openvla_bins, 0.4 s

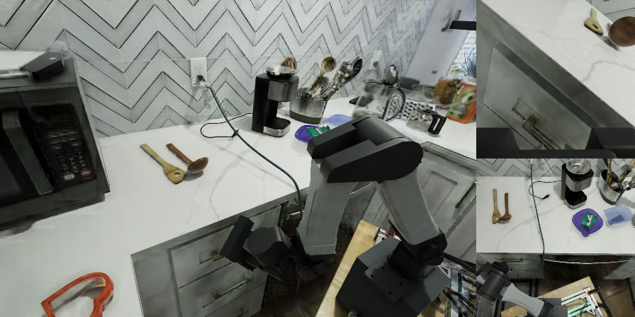R -4 243 636, -68 -4 73, 48 -78 40, 26. Camera 474, 5 -84 -53

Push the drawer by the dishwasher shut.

139 116 111 129 127 130 136
